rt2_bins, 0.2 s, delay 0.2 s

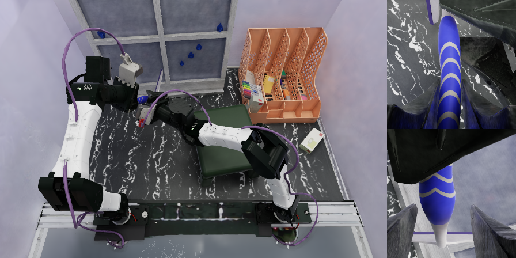R 372 206 240, 53 85 3, 51 -34 79, 52. L 330 237 267, 56 -40 -73, -55 -83 3, 18. Camera -161 32 936, 50 0 -87, -1 -100 0

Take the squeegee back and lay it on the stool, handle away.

0 128 128 128 128 127 128 108 128 129 128 129 127 128 255
